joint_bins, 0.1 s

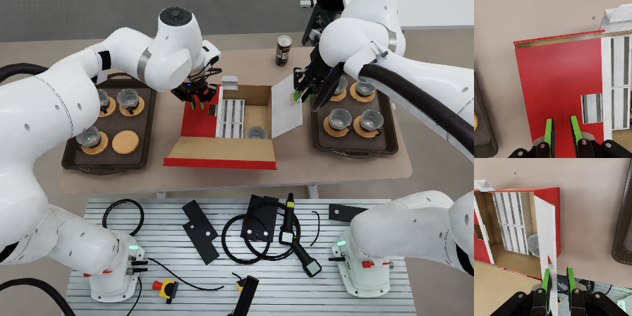R joints 16 -28 1 -136 23 112 13, 382 -211 221, -8 35 -93, -8 -93 -35, 25. L joints -26 -8 -12 -125 -1 120 -31, 405 103 170, 1 0 -100, -8 -100 0, 24. Camera -151 -9 959, 42 0 -91, -4 -100 -1

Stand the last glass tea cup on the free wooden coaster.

128 128 128 128 128 128 128 70 126 131 125 131 128 128 122 69
